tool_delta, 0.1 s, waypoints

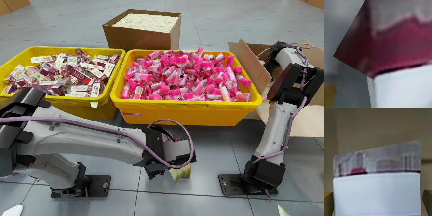R 541 494 622, 2 93 37, 100 1 -8, 94. L 17 524 161, 15 96 24, 86 -25 44, 93. Camera 566, 0 77 64, 100 0 0

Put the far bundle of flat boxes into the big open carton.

R488507419496500510501 L514509441495500496501
